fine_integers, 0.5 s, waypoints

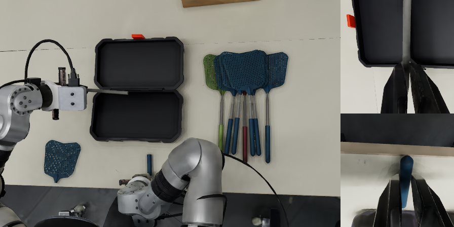R 166 5 13, 25 2 -97, -6 100 1, 12. L 369 137 160, 34 -39 -86, -91 9 -40, 7. Camera 145 -201 864, 22 17 -96, 2 -98 -17
16642,535,1304,-886,28833,250,1167,36877,13707,16043,-19343,23153,-8429,672

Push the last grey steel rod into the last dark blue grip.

17747,7,6558,-1495,28639,-231,0,37418,13427,16280,-19089,23043,-8680,0
